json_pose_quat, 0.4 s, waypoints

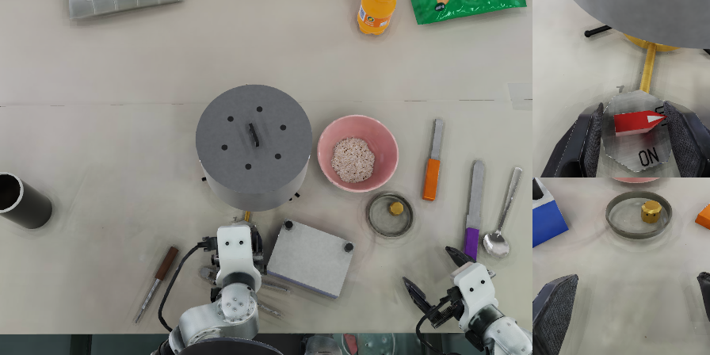R 239 -260 37, 69 57 -46, 63 -78 -2, 81. L 267 42 28, 80 9 -60, 15 -99 5, 39. Camera 93 -16 923, 29 3 -96, 10 -99 0
{"right": {"position": [0.239, -0.260, 0.037], "rotation": [0.183, -0.806, -0.280, -0.489], "gripper": 0.081}, "left": {"position": [0.267, 0.042, 0.028], "rotation": [0.013, -0.890, -0.080, -0.448], "gripper": 0.039}}

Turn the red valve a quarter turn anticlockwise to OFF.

{"left": {"position": [0.269, 0.039, 0.028], "rotation": [-0.009, -0.893, 0.015, -0.450], "gripper": 0.038}}
